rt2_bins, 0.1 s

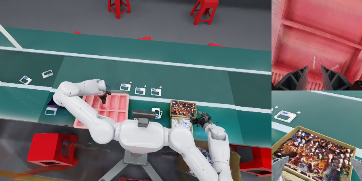R 254 -410 179, 75 28 -59, 36 -93 1, 82. L 336 339 61, 0 0 -100, -93 -36 0, 17. Camera -152 30 1266, 46 3 -89, 10 -99 2

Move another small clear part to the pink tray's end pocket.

0 128 128 128 128 128 128 2 129 128 127 128 128 128 202
